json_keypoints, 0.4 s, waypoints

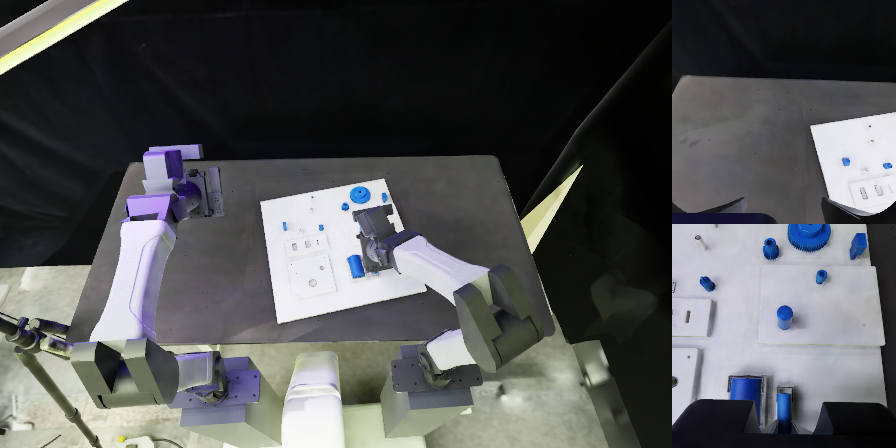R 261 -138 46, 52 8 -85, 16 -99 0, 11. L 337 248 234, 75 -1 -66, -1 -100 0, 73. Camera -196 -26 926, 56 -2 -83, -6 -100 -2
{"right": {"points": [198.2, -148.1, 147.6, 258.2, -122.5, 45.7, 263.2, -153.5, 45.7]}, "left": {"points": [247.5, 249.1, 313.0, 337.0, 201.5, 233.7, 337.9, 294.5, 233.4]}}

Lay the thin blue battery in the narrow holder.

{"right": {"points": [199.9, -148.0, 133.3, 262.7, -127.6, 32.6, 265.9, -147.4, 32.6]}, "left": {"points": [247.5, 249.1, 312.8, 337.0, 201.5, 233.4, 337.8, 294.5, 233.1]}}
